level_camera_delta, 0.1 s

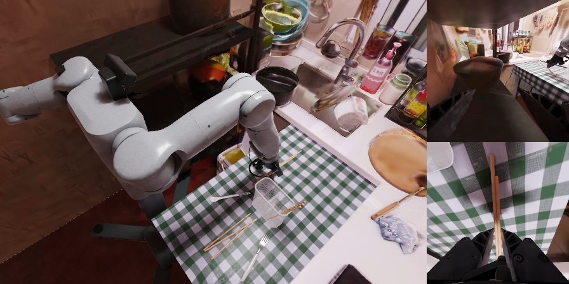R 274 908 552, 34 93 15, -40 0 92, 11. L -338 756 917, 92 26 29, 30 0 -96, 82. Camera 966, 0 79 61, 100 0 0

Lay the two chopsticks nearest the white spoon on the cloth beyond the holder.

R498516501500500500489 L500500500500500500501
